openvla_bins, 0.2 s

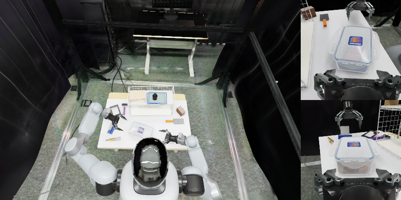R 56 301 1421, -87 -6 48, 35 -77 54, 97. L -213 218 1443, 71 52 47, -23 81 -55, 100. Camera 1406, 1 -57 -82

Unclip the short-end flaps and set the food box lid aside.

128 128 128 128 128 128 242 131 125 132 127 133 136 242
